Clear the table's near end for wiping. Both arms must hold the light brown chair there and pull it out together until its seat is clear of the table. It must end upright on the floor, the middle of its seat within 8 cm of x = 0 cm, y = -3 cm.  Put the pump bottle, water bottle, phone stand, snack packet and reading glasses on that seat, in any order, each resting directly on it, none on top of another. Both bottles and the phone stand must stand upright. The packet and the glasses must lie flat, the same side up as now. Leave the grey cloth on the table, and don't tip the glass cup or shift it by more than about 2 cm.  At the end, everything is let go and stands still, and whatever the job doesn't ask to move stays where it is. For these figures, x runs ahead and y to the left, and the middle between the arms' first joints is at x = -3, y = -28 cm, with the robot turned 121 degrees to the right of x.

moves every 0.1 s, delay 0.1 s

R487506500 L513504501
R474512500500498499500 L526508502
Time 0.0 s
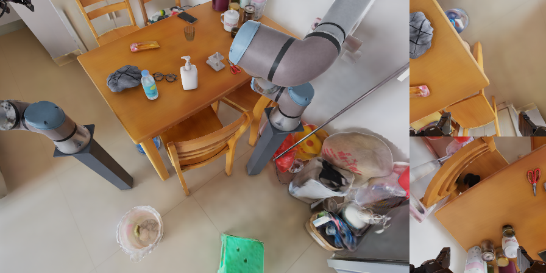C561 R610604490496586550401503487087 L323611457496588547401501489087

R451524497500491497500 L549516502499503501500
R432533494499485495500 L569522501498506502500
R417542487499476493500 L585528496497511503500
R407547480498469491500 L596531491497514504500
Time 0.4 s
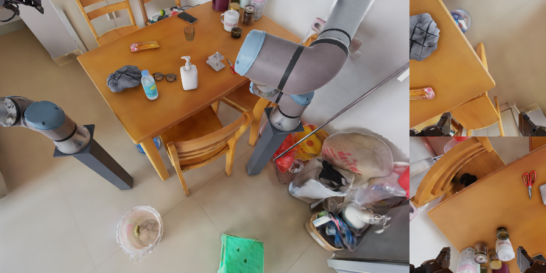C561 R598610489494587549403506478087 L335615458496589546400500492087

R404550470498462489500 L600533481496517506500
R404551462497458487500 L602535474496519506500
R409550453497454486500 L600535463495521507500
R414549447497452485500 L598535455495523507500
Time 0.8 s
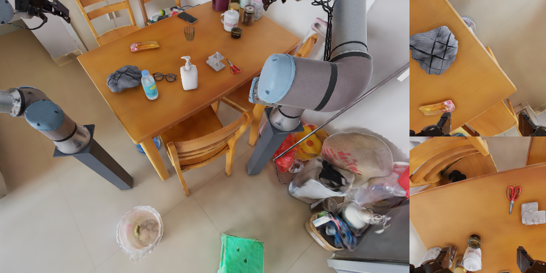C561 R575622481488589545415514449087 L359623454499590543400496507087

R422547440497451485500 L595534447494525508500
R429545435498451485500 L592534441494526508500
R437544430498451485500 L588533435493527509500
R443542426498451485500 L585533430493528509500
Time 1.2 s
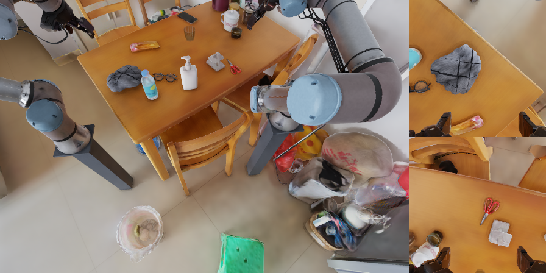C561 R557633467482591536444521420087 L383631442502592538404490528087

R450541422497451485500 L582533426493529510500
R455540418497450485500 L580532424493529510500
R462541413497450485500 L579532422493529510500
R467540409497450485500 L578532421493529509500
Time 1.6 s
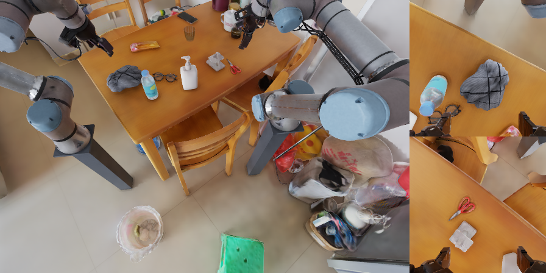C561 R545643448481594527484524404087 L403638426503595532415486550087

R473541403497451485500 L577532419493529509500
R478541398497451485500 L577531419493529509500
R485541394497453485500 L577531418493529509500
R491541391497454486500 L577530418493528509500
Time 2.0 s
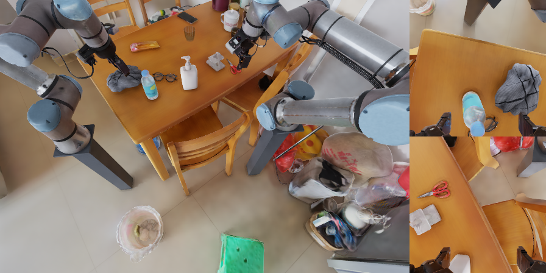C561 R538653424484597517526521406087 L422646407502597525431483570087

R497541389498458487500 L577530418493527508500
R503541388498462488500 L577530418493526508500
R508539391499472491500 L577530418493525507500
R512538395499481494500 L578530419494524507500
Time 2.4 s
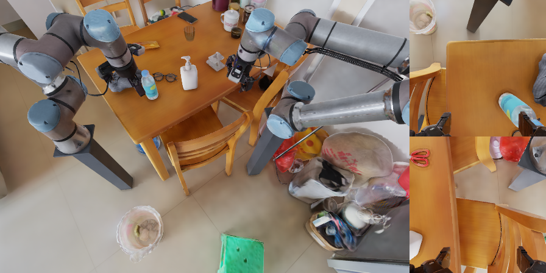C561 R538662398489599511558515420087 L441653388500598519449484585087

R513532411500489496500 L578531419494522507500
R514527426500494498500 L579531420495520506500
R511518449 L579531420495517505500
R508511468 L579531420496515504500
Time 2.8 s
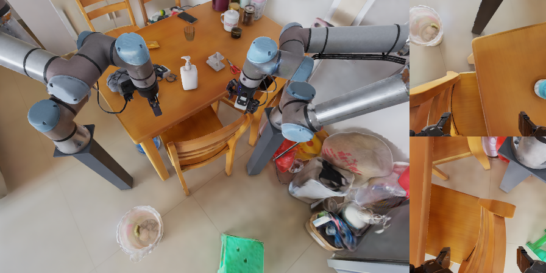C561 R541670377491599510566513426087 L460661370498599515466486593087

R504506483 L577531423497510503500
R502503492 L575530426498507502500
R501502496 L564526437499504501500
L554522447
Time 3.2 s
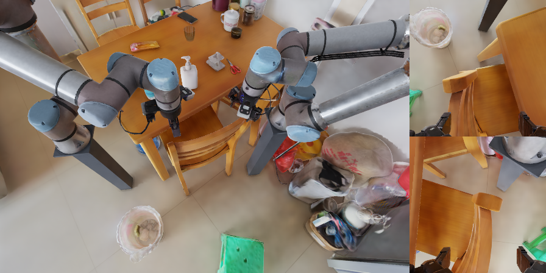C561 R542671373491599510566513426087 L479668353496599512474487596087

L537515464
L523509477
L513505487
L507502493
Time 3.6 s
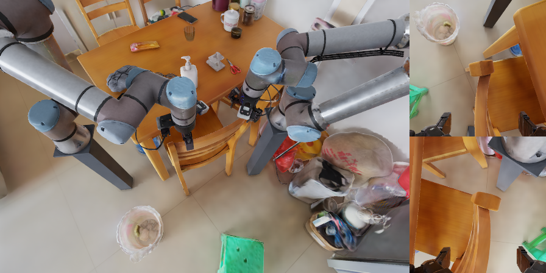C561 R542671372492599510566513426087 L487671345496599512475487596087

L503501497
hold
hold
L498499502
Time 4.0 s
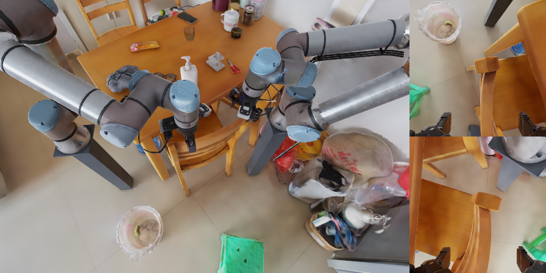C561 R542671373492599510566513426087 L489672343497599512475487596087

L498499502
L498499502
L498499502
L499499502
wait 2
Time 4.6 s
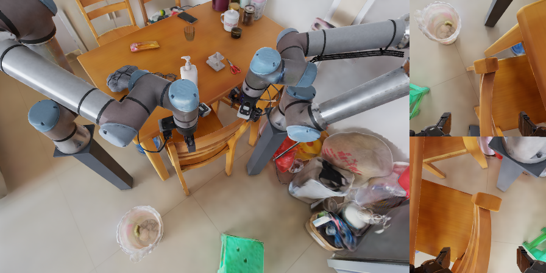C561 R542671373492599510566513426087 L488671344497599512475487596087

hold
hold
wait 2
R500511500500502500464 L499511503500501500464
R500522500500503500464 L498521507500502500464
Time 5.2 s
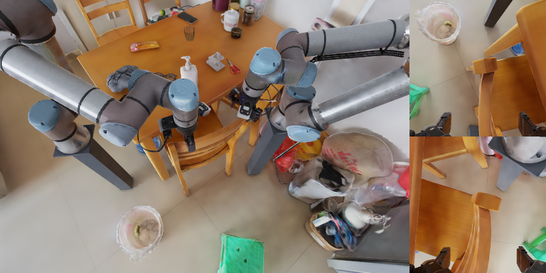C561 R542671373492599510566513426087 L488671344497599512475487596087

R499538501500505500464 L497537511500504500464
R499550502500506500490 L496550514500505500490
R498550503500505500474 L497550513500505500481
R498546503500504500489 L497547510500504500500
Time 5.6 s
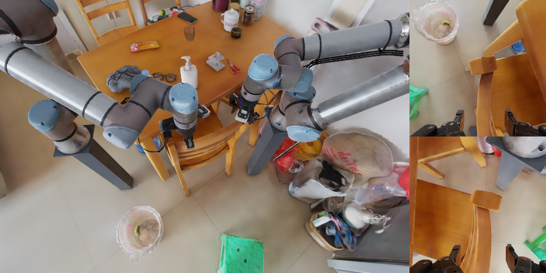C561 R542680373492599510563513424051 L487680346497599512478487597051

R499540504 L498540508
R499534504 L498535506
R499530504 L499531505
R499528503 L499528504
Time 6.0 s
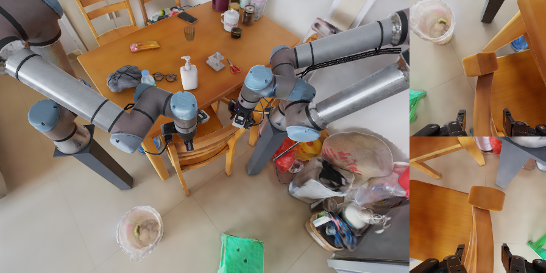C561 R541689373492599510562513422052 L487689348497599512480487597052

R500521502 L499521503
R500515502 L499514502
R501509501 L499509501
R501505501 L500505501
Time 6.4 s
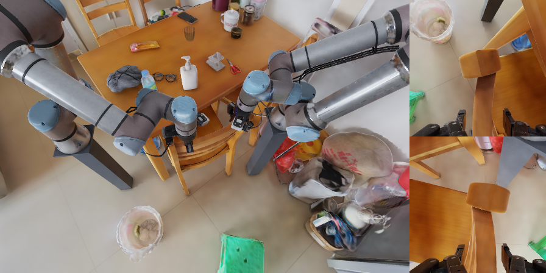C561 R541693374492599510562513422052 L487694349497599512480487597052

R501503501 L500503500
R501502501
R501502501
hold
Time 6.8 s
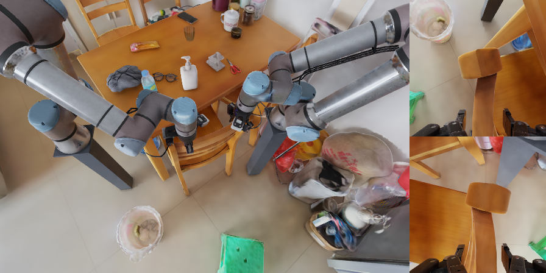C561 R541694374492599510562513422052 L487695349497599512480487597052

hold
hold
hold
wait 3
R500499500500500500460 L500499500500500500460
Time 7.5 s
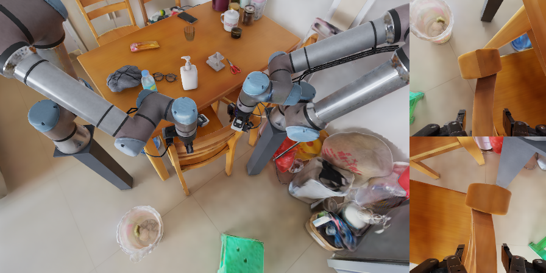C561 R541694374492599510561513422052 L487695349497599512480487597052

R500499500500500500460 L500499500500500500460
R500499500500500500460 L500499500500500500460
hold
R499499500500500500460 L500500500500500500464
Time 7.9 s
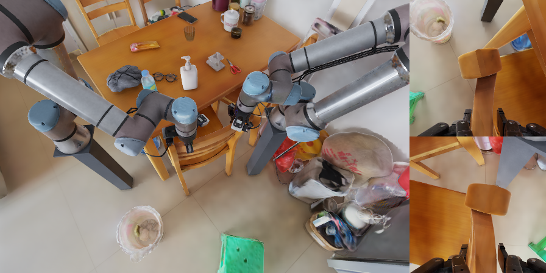C561 R541694374492599510562513422028 L487694349497599512481487597024

R499500499500500500472 L500500501500500500476
R500500499500500500475 L500500501500500500476
R500500499500500500475 L500500501500500500476
R500500499500500500475
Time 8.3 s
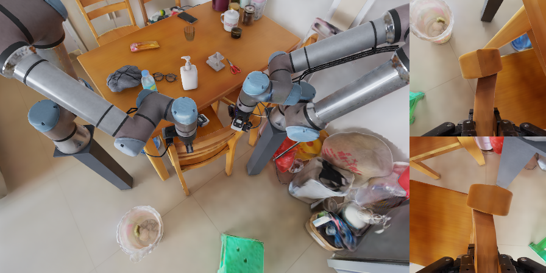C561 R541694374492599511561513422025 L487694349497599512481487597024

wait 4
R498498503499500499490 L498497505
R496495508 L496495510499500499490
R493491515497500499490 L493491517498500499490
R490488520497500499490 L491488522497500498490
R492490517497500499490 L493489519497499499490
R494492512 L495492514
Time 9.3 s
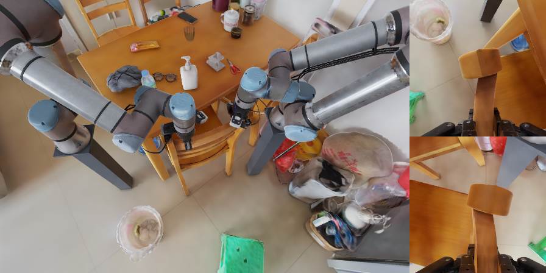C561 R539692378493599509562511422025 L485692352498599511481489597024

R497496507 L497495509
R498498504 L499498505
R499499501 L499499503
L500499502
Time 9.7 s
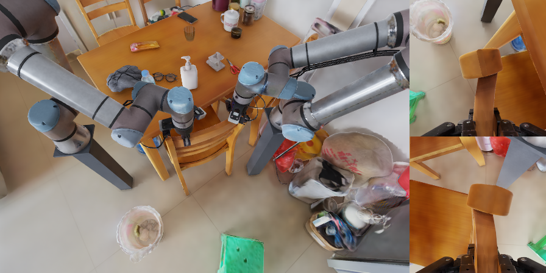C561 R539691380494599508562510422025 L484691354498600510480490598024

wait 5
L501500500
R501500497 L501500499
R501500495 L502500497
R502500493 L502500495
R503500490 L503500492
R504500488 L504500489501501499490
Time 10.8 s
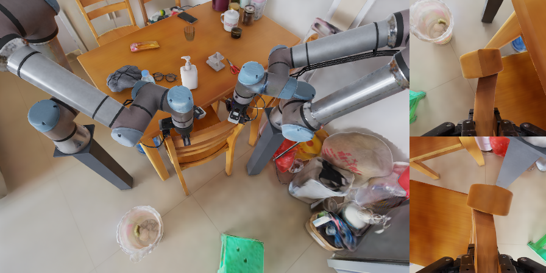C561 R539691379494600508562510422025 L484691354498600509480490597025

R505500485 L505500486
R505500482 L506500483
R506500480 L507500480
R507500477 L508500478
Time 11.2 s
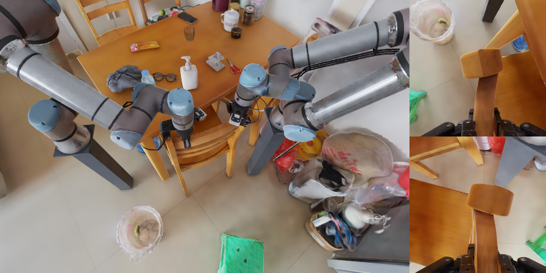C561 R540691375493600507562510422024 L485691351499600510480490598025

R508500475500501500490 L508500475
R508500473 L509500473500501500490
R508500472 L509500472
R508500472 L509501472
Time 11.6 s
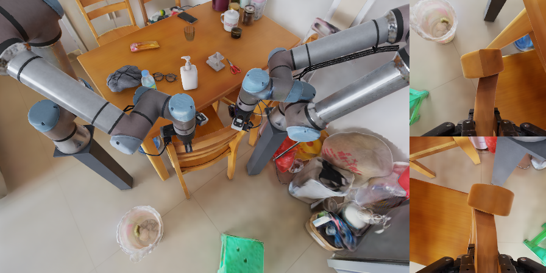C561 R542691370494600507561510421024 L487691345499599510481490598025

R508500472 L509501471
R508500471 L509500471500502500490
R508500471500501500490 L509500470
R508500471 L509500470
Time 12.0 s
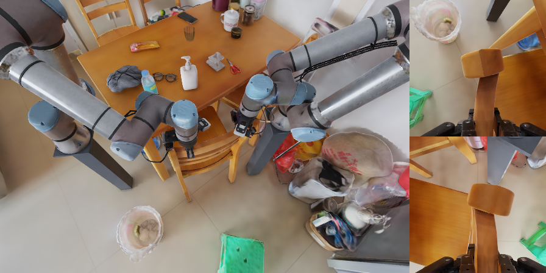C561 R544691362494600507561509421024 L489691339498599510482490598025

R508500471 L509500470
R508500471 L509500470
R508500471501501501490 L509500470
R507499471 L509500470
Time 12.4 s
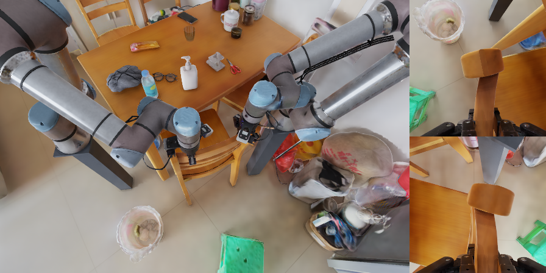C561 R546691356494600507560509421025 L491691333498599510482490598025

R507499471 L508500470500501500490
R507499471 L508500470
R507500472501501500490 L506503471
R507500472 L506503471500502500490
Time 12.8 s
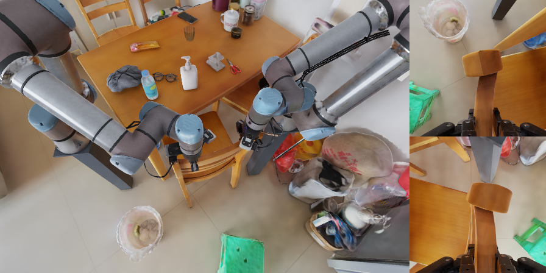C561 R548691349494600507560509420025 L493690326499600510483490598025

R507500472 L506503471
R508501471 L506503470
R509501471500501500490 L506503469
R508501471 L506503469
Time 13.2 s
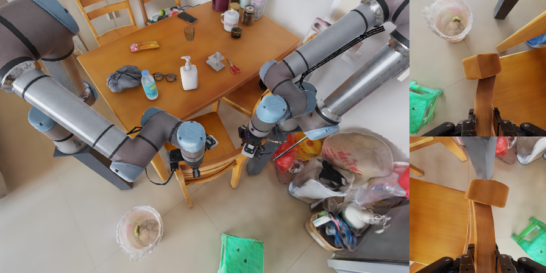C561 R550691341494600508559510420025 L495690320500600510483490598025

R508501471 L506503468
R508501471 L506503468500502501490
R508500471 L506503468
R508500471500501500490 L506503468
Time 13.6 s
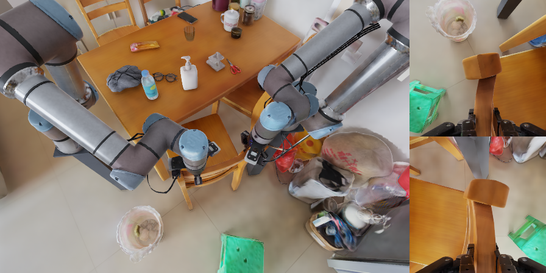C561 R552691336494600507558510419025 L497690314500600510484490598025

R500500500 L500500500500500500490
hold
R497500511 L497500509
R497500511 L497500510
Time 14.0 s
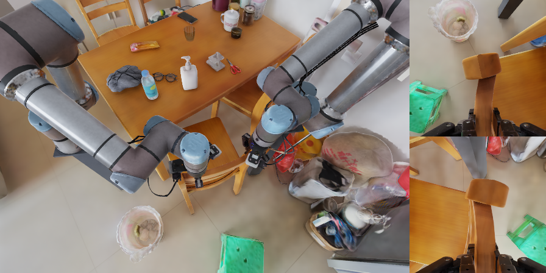C561 R552690334494600507558509419025 L497690313499600509484491598025

R498501510 L498501508
R499501507 L500501506
R500501504 L500501503
R500501504 L500501503
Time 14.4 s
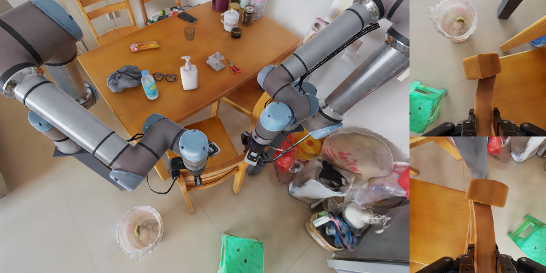C561 R551690336494600507558509419025 L496690315500600509484491598025

R500502503 L500502502
R500501503 L500502501
R500501502
R500501502
R500501502
R500501501 L501501500500501500490
R501501500 L501501499500503501490
R501501498 L501501497
